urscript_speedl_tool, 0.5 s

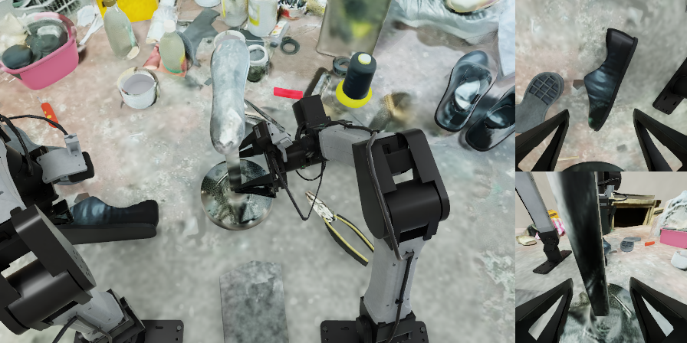R -32 752 413, -96 11 -24, -24 4 97, 79. L -351 726 340, 18 98 9, 47 -1 -88, 89. Camera 881, 1 88 48, 100 -1 0

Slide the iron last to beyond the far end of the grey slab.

speedl(in_tool([-0.001, -0.019, -0.129, -0.45, -0.26, 0.16]), a=5) # right
rq_move(46) # right
speedl(in_tool([0.000, 0.000, 0.000, 0.00, 0.00, 0.00]), a=5) # left
rq_move(21) # left
